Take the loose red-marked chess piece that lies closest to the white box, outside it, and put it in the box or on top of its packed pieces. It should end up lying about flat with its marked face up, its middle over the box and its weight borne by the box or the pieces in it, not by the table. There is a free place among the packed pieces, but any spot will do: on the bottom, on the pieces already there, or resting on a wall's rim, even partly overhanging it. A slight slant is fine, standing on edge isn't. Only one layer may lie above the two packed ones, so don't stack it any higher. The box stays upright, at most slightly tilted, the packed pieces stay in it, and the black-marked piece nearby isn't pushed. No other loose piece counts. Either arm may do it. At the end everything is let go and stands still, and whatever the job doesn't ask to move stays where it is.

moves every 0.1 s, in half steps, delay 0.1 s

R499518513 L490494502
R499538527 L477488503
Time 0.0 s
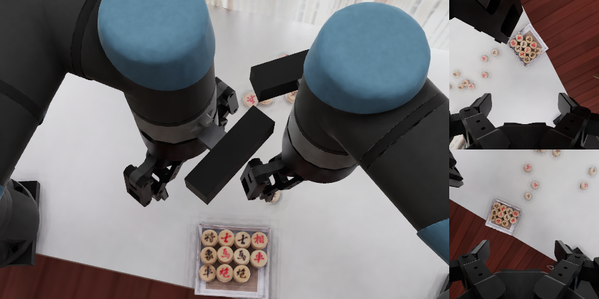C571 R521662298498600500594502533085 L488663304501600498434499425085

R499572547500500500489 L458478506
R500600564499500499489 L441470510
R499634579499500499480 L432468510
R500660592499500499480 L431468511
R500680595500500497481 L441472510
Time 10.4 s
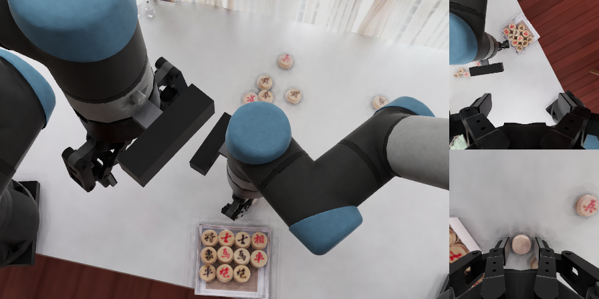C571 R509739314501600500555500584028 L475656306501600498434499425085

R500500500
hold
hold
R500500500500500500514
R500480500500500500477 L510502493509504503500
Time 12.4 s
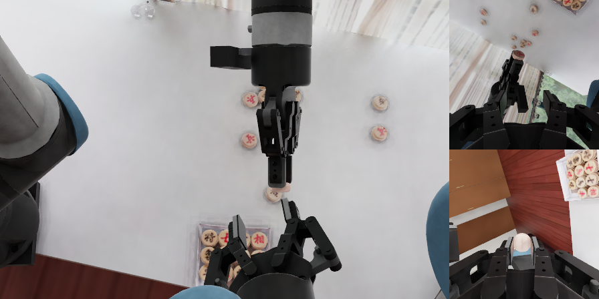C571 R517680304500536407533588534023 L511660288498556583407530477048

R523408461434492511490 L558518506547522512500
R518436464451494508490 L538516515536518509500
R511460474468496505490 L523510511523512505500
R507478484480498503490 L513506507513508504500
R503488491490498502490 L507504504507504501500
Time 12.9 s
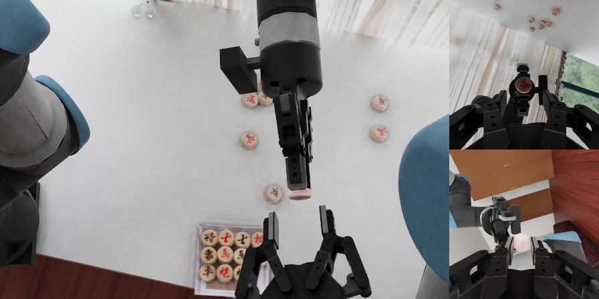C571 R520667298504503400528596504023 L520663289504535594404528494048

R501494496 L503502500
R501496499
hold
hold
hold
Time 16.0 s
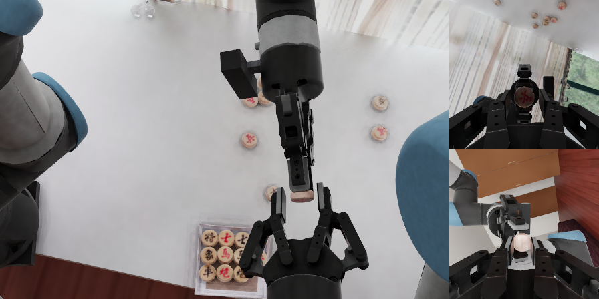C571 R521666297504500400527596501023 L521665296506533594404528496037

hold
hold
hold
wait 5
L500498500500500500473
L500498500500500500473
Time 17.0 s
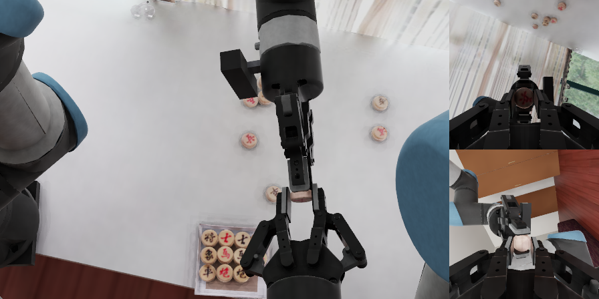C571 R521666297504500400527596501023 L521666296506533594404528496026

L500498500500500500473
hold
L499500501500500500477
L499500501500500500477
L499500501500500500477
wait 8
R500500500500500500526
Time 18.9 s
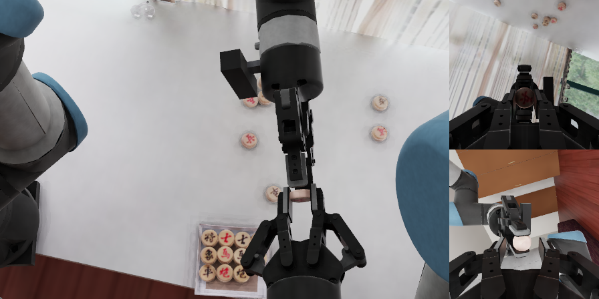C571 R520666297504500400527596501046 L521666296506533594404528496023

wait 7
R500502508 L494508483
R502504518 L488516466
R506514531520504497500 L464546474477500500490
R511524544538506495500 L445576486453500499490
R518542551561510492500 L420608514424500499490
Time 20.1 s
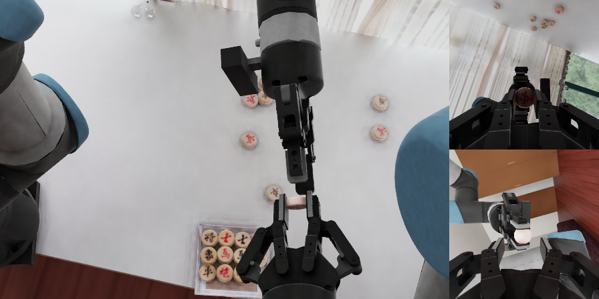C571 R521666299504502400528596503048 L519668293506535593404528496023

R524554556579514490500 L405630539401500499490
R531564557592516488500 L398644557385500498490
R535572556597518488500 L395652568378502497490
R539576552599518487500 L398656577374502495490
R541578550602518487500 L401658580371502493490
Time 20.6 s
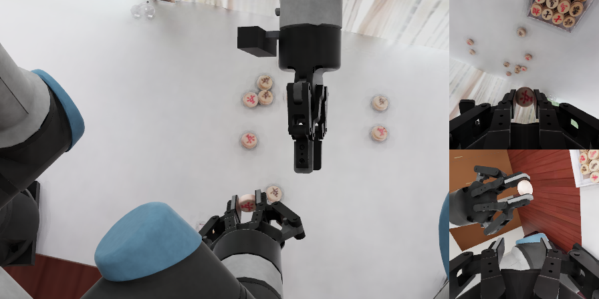C571 R524675307498541409534586538048 L505687300505576565404522481023

R542580546602518487500 L405662578371502493490
R543580544602518487500 L411662575370502491490
R545580543602518487500 L419666569371502490490
R545580543602518487500 L426668565371500490490
R545576540599518487500 L443652551402500489490
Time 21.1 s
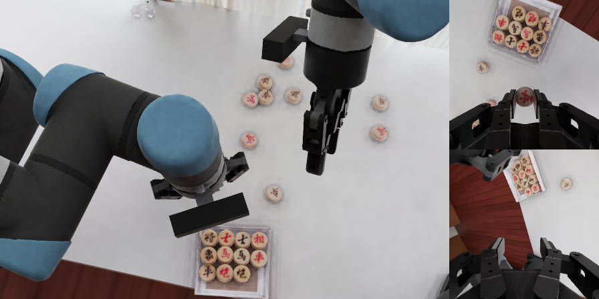C571 R531687313496581442544554572048 L491713311506600503405506470023

R542574537596518487500 L457634542433500491490
R537562530583516489500 L471606527460500492490
R532552525572512492500 L481584517482500496490
R524540518554510493500 L487564510491500497490
R519530512541506495500 L492548506
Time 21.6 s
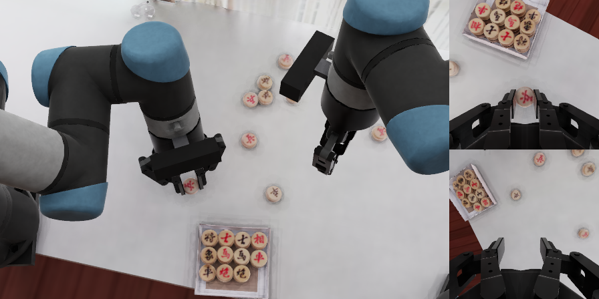C571 R537697319499599485553513584048 L485731317510594469405500469023

R511520508528504497500 L494532503
R507512504517502497500 L497520503
R504508501510502498500 L497512503
R500504500 L497508503
L499506501
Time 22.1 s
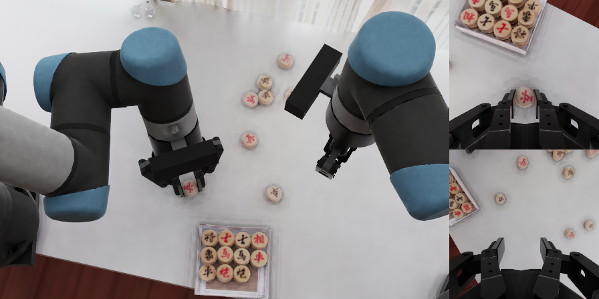C571 R539700320501600499555500584048 L484736317511594468405500469023

L497504500
L497504500
hold
hold
hold
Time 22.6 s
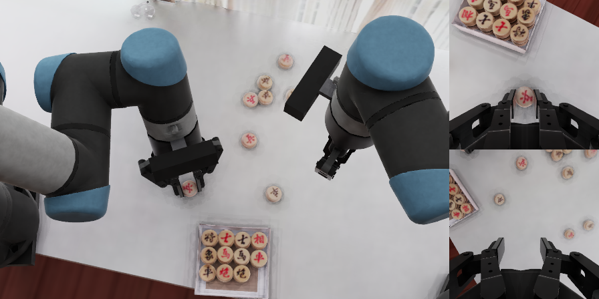C571 R539701320501600500555499583048 L484737317510594468405500469023

hold
hold
L501498501500500500517
L501498501500500500517
L501498501500500500517
L501498501500500500517
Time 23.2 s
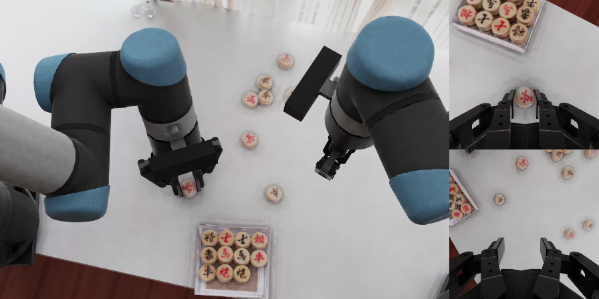C571 R539701320501600500555499584048 L484737317510594468405500469026

L503498500500500500510
hold
hold
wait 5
L499480501500500500506
L497460503500500500506
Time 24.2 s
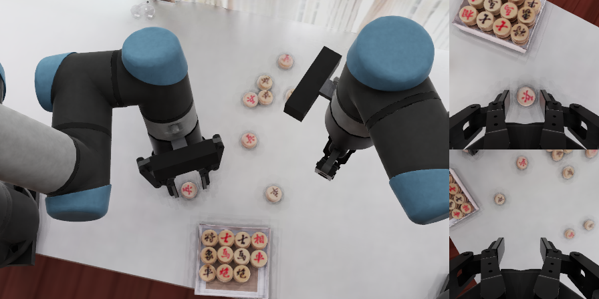C571 R539701320501600500555499584048 L484736317510594468405500469040

L492428517500500500516
L486404529500500500516
R479508499 L473390563500500500524
R458516498 L459384591500500500523
R419530497 L446396623500500500527
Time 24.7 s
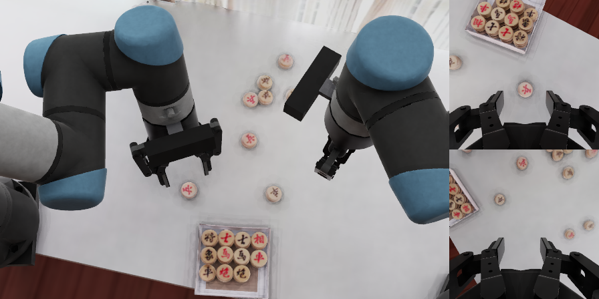C571 R538701320501600500555499584048 L483726321510594468405500469056

R388540495 L436410644500500500526
R351556493 L432434654500500500516
R326568491 L429452657500500500515
R307580490 L438468640
R299590487 L444480621
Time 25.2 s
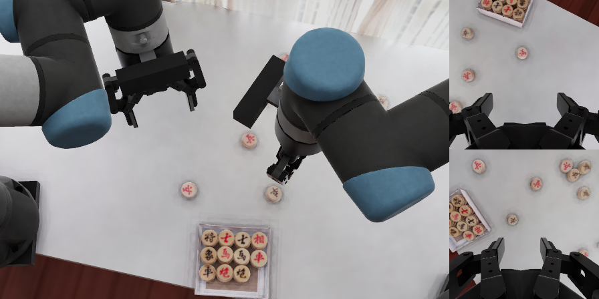C571 R521707320501600500555500584048 L474713342510594468405500469083

R306598488 L455490596
R314604488 L465496574
R347602489 L477500550
R377598490 L485502530
R414586492 L492502517
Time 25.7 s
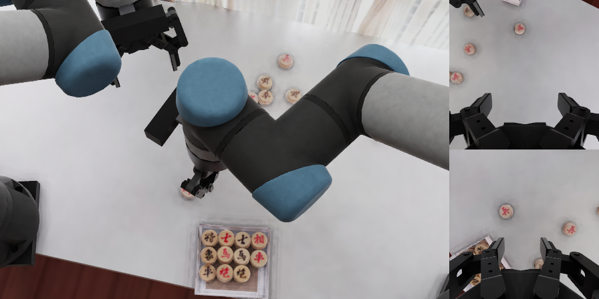C571 R493721319501600500555499584048 L468711355510594468405500469084

R443572493 L495504509
R466550495 L497504506
R482532496 L497504503
R490518496 L499504501
R494510497
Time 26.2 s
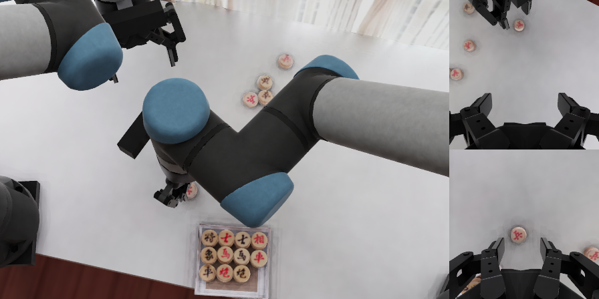C571 R485731318501600500555499584048 L468711357510594468405500469084

R497506497
R497502497
hold
hold
hold
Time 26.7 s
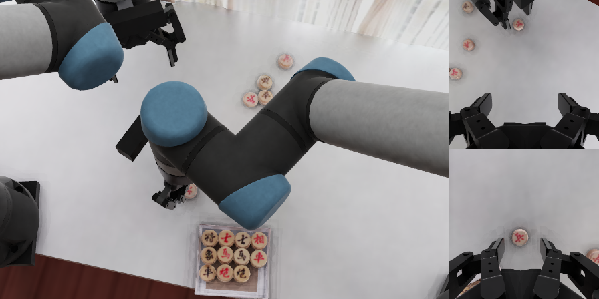C571 R484732318501600500555499584048 L467712357510594468405499469084

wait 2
R500510497
R500522494
R498532493
R498540493
R500538494
R501534496
R501524496
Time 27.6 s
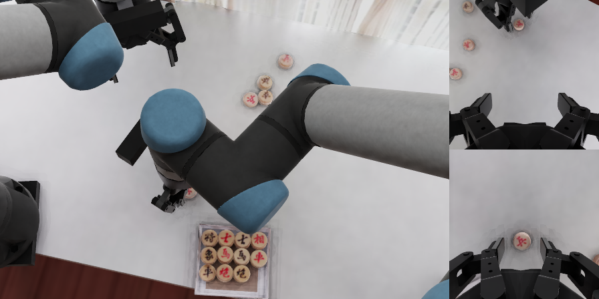C571 R483736317500600500555499584048 L467712357510594468405500469084

R504516496
R504510496
R504508496
R503506497499500501460
R503506497499500501460
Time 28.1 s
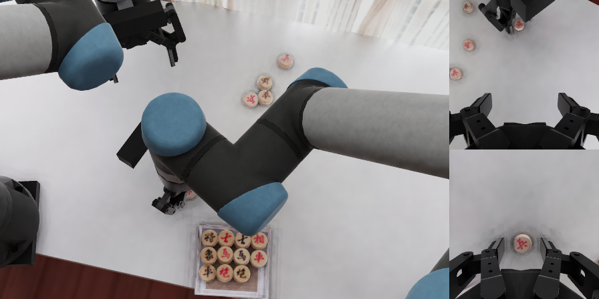C571 R483738317500600500555499584048 L467712357510594468405500469084

R503504497499500501460
R503504500
R503502500500500500466
R501500501500500500478
R503498500500500500478
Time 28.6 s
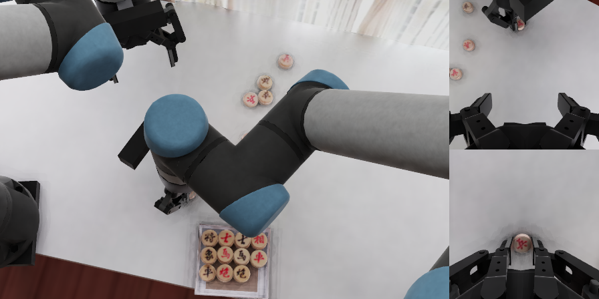C571 R484738316500600500555500584022 L467712357510594468405500469084

R503498500500500500478
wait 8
R501484501
R501468501
R511446486
R518424473
R536422440
R552424408
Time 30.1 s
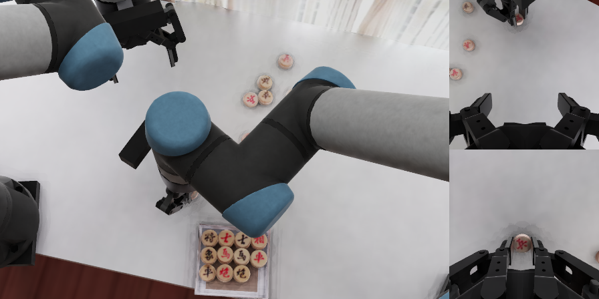C571 R485733315500600500555500584022 L467712357510594468405500469084

R566446383
R577466366
R571492377
R563510391
R544524423
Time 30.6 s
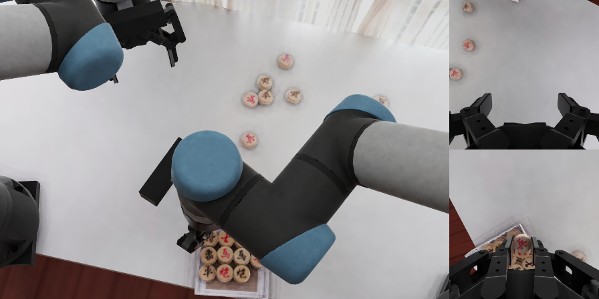C571 R494727298500600500555500584022 L467712357510594468405500469084

R529530450
R515528473
R508524486
R503516494
R500510497
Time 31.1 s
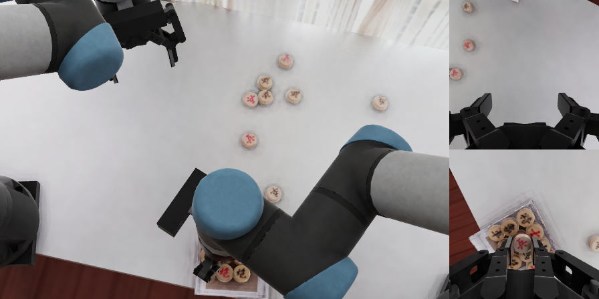C571 R499731291500600500555500584022 L467712357510594468405500469084

R499504499
hold
hold
hold
hold
R500498500500500500518
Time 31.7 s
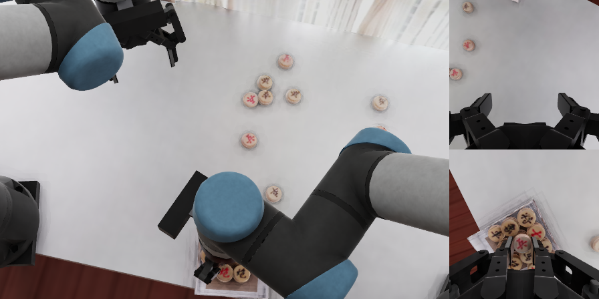C571 R499732290500600500555500584022 L467712357510594468405500469084

R500498500500500500518
R501498501500500500518
R500498503500500500518
R499498501500500500512
R499498501
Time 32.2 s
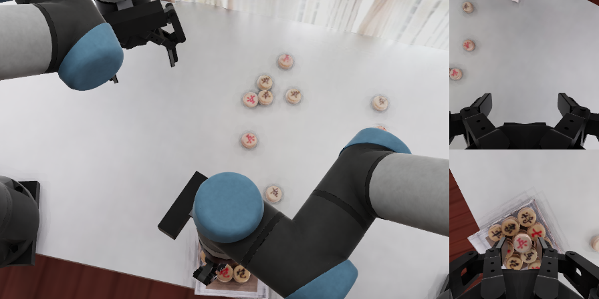C571 R499732290500600500555500584040 L467712357510594468405500469084

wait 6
R500488500500500500507
R500476500500500500507
R500452500500500500521
R501430501500500500521
R501410501500500500531
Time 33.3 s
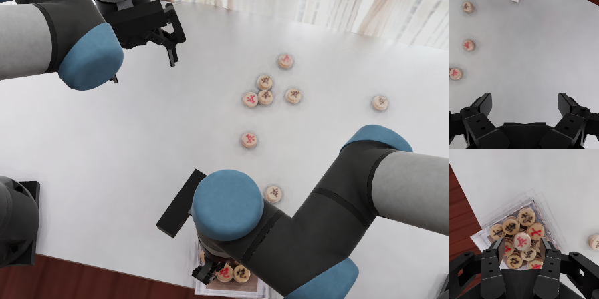C571 R499729290500600500555500584047 L467712357510594468405500469084

R503398500500500500530
R501404499500500500525
R501416499500500500524
R501440499500500500511
R500462500500500500507
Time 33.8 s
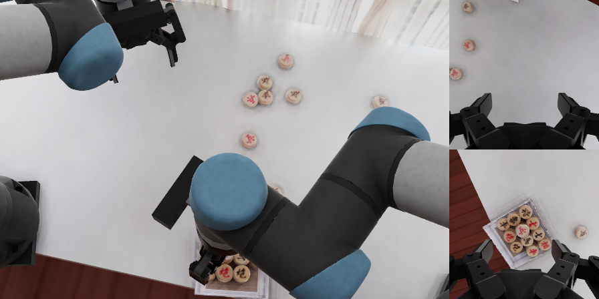C571 R499715290500600500555500584080 L467712357510594468405500469084

R500480500
R500490500
hold
hold
hold
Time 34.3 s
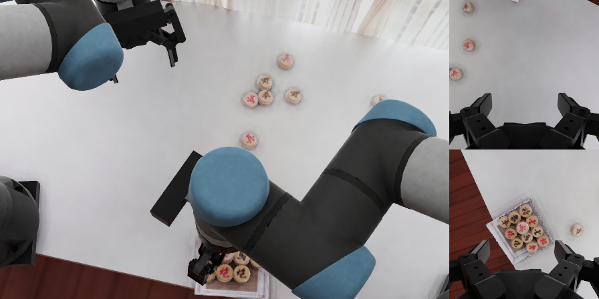C571 R499712290500600500555500584085 L467712357510594468405500469084

hold
hold
hold
hold
hold
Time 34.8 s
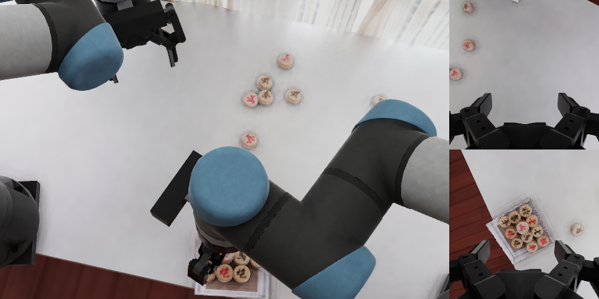C571 R499711290500600500555500584085 L467712357510594468405500469084

hold
hold
hold
hold
hold
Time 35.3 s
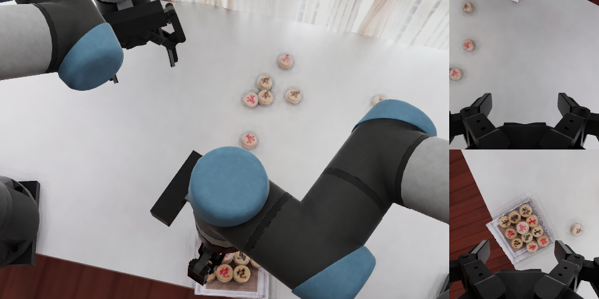C571 R499711290500600500555500584085 L467712357510594468405500469084

hold
hold
hold
hold
hold
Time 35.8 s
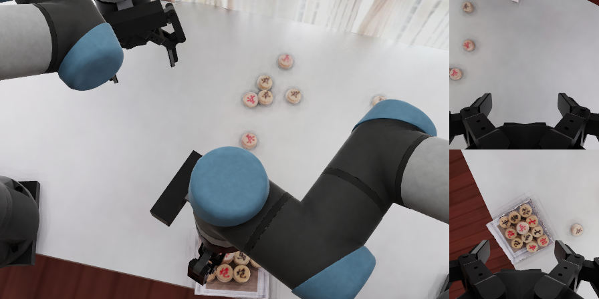C571 R499711290500600500555500584085 L467712357510594468405500469084

done
